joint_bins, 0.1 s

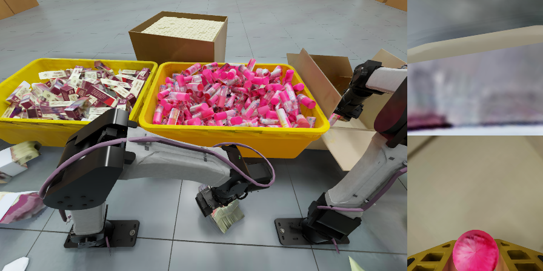R joints -28 112 88 -41 6 12, 405 -545 98, 32 -28 -90, -66 -75 0, 29. L joints -78 115 80 -58 -7 -109, 91 -34 26, 11 7 -99, 50 -86 0, 79. Camera -87 13 566, 64 -1 -77, -1 -100 0

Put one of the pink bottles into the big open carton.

128 127 130 125 128 128 70 128 127 131 124 128 128 202
